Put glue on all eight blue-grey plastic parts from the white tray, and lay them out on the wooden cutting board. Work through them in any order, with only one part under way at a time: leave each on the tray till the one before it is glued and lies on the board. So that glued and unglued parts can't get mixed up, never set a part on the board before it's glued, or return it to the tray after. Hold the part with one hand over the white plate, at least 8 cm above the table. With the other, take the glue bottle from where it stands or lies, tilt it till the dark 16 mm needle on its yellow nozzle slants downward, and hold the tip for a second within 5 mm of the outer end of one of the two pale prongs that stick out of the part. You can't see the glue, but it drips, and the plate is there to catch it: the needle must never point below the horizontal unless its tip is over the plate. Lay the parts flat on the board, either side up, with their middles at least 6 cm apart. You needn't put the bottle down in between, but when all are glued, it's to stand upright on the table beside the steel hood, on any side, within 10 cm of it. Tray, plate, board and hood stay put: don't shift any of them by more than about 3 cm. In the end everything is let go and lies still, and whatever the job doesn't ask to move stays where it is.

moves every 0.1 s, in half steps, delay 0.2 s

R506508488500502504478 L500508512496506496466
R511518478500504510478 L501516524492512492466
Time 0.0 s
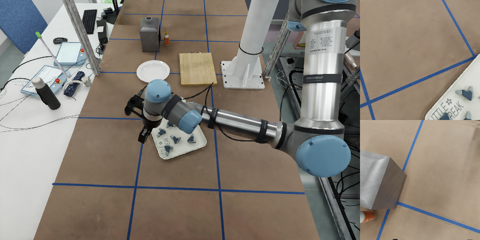C553 R463687682479597486472508596087 L469691380478596514541496591088

R526542443499510524478 L502538558481532483466
R541564415499514538490 L501556590473548473490
R556586382498518552490 L502578624465566467473
R568600360496522562500 L503596648459578461489
R575608344494524568500 L503606664459588463500
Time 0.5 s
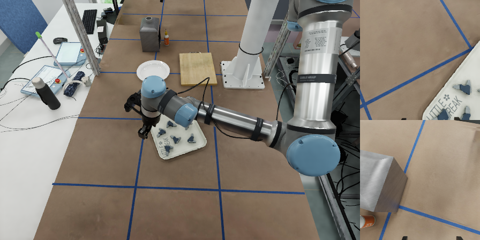C553 R466693675469594488475504597065 L469696387487599508553500585053

R581610335492526572500 L503616670459592465500
R585610331492526572500 L504620674461594471500
R587610329490526574500 L504624676465594475500
R587610331492526572500 L502622672471592481500
R589608335492526572500 L501622668476590487500
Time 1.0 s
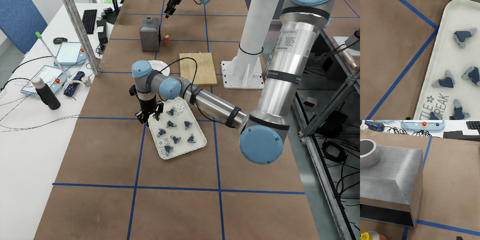C553 R476710654439579493486498599065 L469711409504599491583502556054

R581600353494524566500 L501610650484580491500
R576588365494520558500 L500598634488572494500
R561568396495516546500 L499576604494556498500
R547550420497510534500 L499558578496542500500
R530532449499506522500 L500538550498526500500
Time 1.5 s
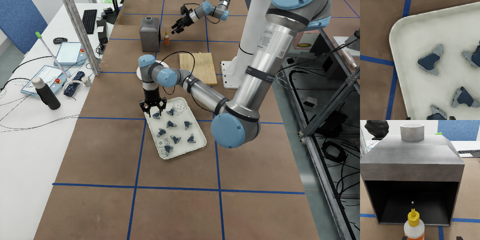C553 R487726631415553501500499600065 L469728433504597477599500515054

R519518469498504512500 L499522530498516500500
R509510484500502506500 L499512516500508500500
R506504492 L498504510
R502502496 L498502506
L498500504
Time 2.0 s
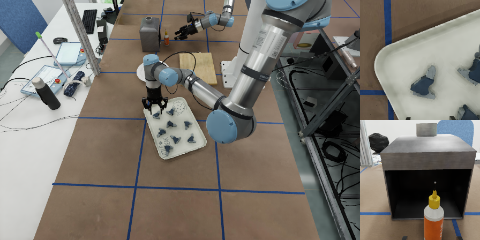C553 R492731623410543504504500600065 L469734440501597476600499501054

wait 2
R490506502 L496506508
R480510507 L494514512
R456522513 L489528524500502500500
R435532520 L485538532
R419538521 L483538531498504500500
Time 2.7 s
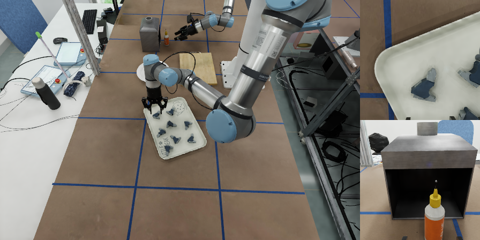C553 R490732623410543504504500600065 L469735441501597476600499500054

R410542517 L485534529
R416538513 L489534520
R426532508 L494534512
R442524506 L496540506
R454518503 L498546502
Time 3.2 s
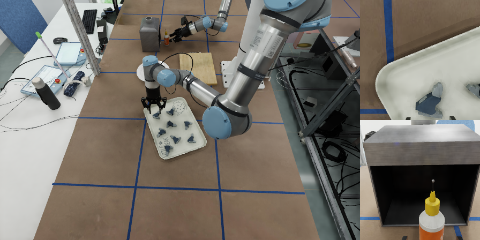C553 R479738626410543504504500600065 L467741446500597475600499498054

R468512503500500500460 L498546502
R480506503500500500460 L500544500
R488504502500500500460 L500532500
R494500500 L500522500
R496500500500500500460 L500510500500500502460
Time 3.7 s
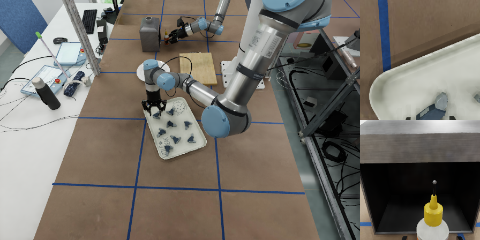C553 R474740626410543504504500600059 L467747446500597475600499498054

R498500500500500502463 L498502500500500502460
R498500500500500500463 L498498500500500500460
R498500502500500500463
L500498498500500500460
L500498498500500500462
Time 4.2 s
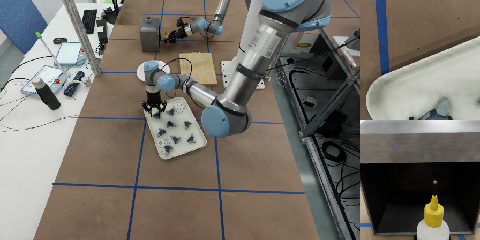C553 R473740626410542504504500600037 L467748446500597475600500498038

L500498498500500500462
R506484502 L500498500500500500462
R512468500
R528428493502496500490
R542394485504494502490
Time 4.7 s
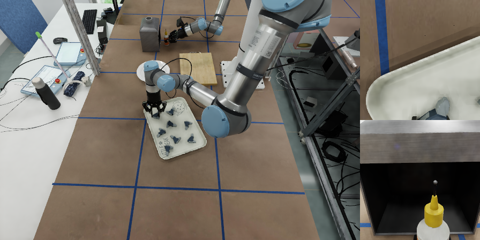C553 R473740626410543504504500600037 L467748446500597475600500498038

R548382450518478501490
R551380420530462503490
R542398383544444503490 L500482500
R533416355556430502490 L500466500
R507428336566420506490 L498424510502496502490
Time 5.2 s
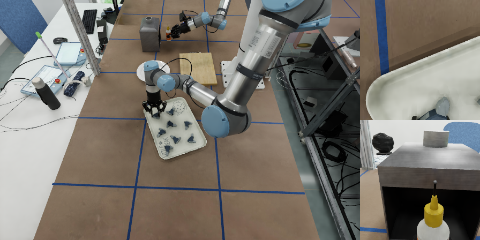C553 R479724619409542498494491599037 L467748446500597475600500498038

R482434322574412510490 L497388522504492502490
R440430320581406517490 L496376568512478502490
R408426321587402523490 L494374610520466503490
R370422324591402531490 L491392656528454505490
R344416325593400537490 L488408688532446507490
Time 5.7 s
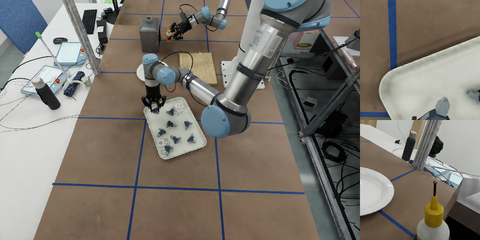C553 R477715594414544475455456578037 L466735451500598478600500503038

R328412325591402539490 L487424709538442509490
R318410328589404541490 L485432721544442511490
R331412343586414545490 L485438727553444516490
R345416359580422549490 L487442733561448520490
R372418382580434565490 L485438729565456524490
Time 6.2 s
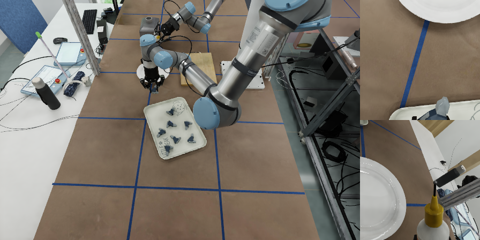C553 R453703568424547454441422519037 L464722480499600497595502531038

R395420399579440580490 L481434723567462528490
R421422414577446594490 L476430697555472524490
R442424424577450604490 L472426673543478521490
R464430429571454606490 L472434635528486513490
R482436433569458606490 L473442605518492507490
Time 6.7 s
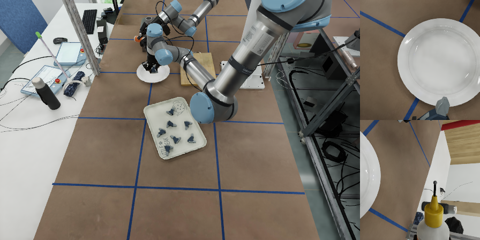C553 R437692552424538447477408467037 L461712513483595526586501551038

R496450442555466588490 L478456573510496504490
R505462454544474571490 L482468553
R505474470528484547490 L487480532
R505484482517490527490 L491488518
R504490490509496516490 L494492508
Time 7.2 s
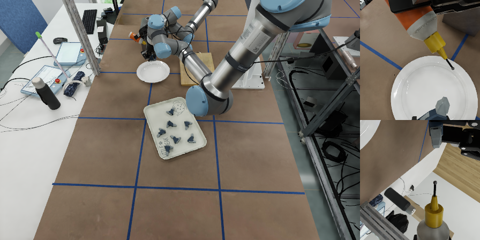C553 R434684544422520441524422442037 L458705525480592533585500553038

R502494494504498508490 L496496502
R502498496
R502498496
R502498496
hold
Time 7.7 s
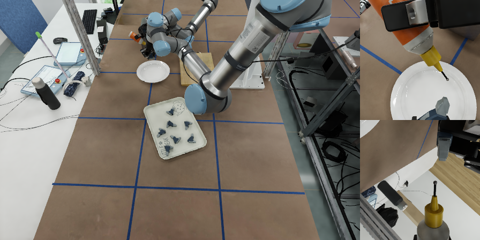C553 R435683542422516440532428439037 L457704527479592533584500554038

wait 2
L494498510
L491492522
L489490528
L487486532
L491490524
L495492516
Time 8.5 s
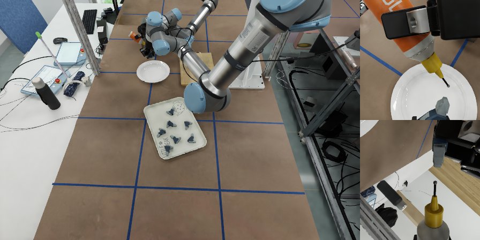C553 R435683542422516440533428439037 L456704529479592533584500554038

L496494510
L498496506
L500498504
hold
hold
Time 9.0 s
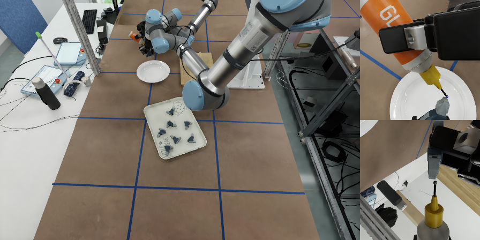C553 R435683542422516440533428439037 L455703531479592533584500554038

L500496500
L502494498
L502496498
L502494498
L500496498
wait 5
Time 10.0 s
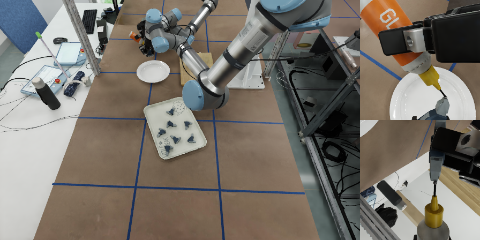C553 R435683542422516440533428439037 L455702531479592533584500554038

hold
hold
hold
hold
hold
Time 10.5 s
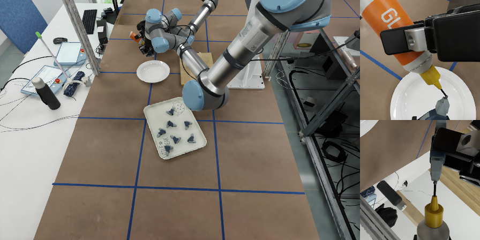C553 R435683542422516440533428439037 L455702531479592533584500554038

hold
hold
hold
L506510490
L511520478
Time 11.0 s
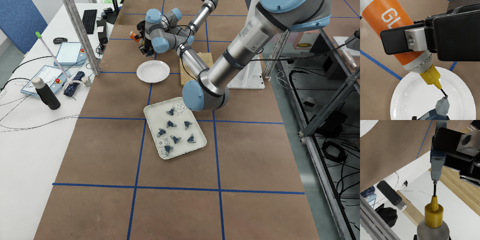C553 R435683542422516440533428439037 L455702531479592533584500554038

L541542461500478492490
L570560448502456486490
L605566463501416472490
L631566478503382462490
L650560495505356454490
L662554509504342448490
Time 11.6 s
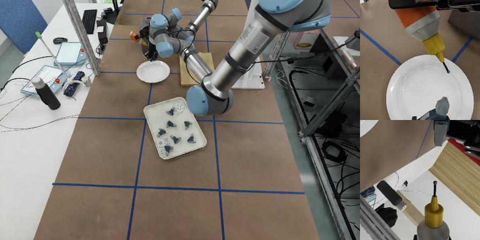C553 R435683542422516440533428439037 L463708526480593530574495567038

L669552517504334446490
L673550520504328444490
L677550528504326442490
L681550536506322440490
L690550554510318438490
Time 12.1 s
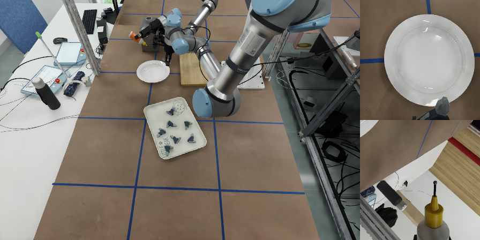C553 R435683542422516440533428439037 L488716527488598518494482598038

L698552572514316436490
L699552604520326435490
L700552632526336437490
L685552664532362445490
L670554689539386455490
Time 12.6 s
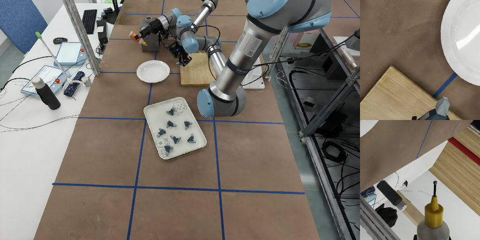C553 R435683542422516440533428439037 L511723535500598519423488562038

L638568678535414465490
L603578657531440477490
L566584608522462485490
L536584567514478494490
L519574535508488496490
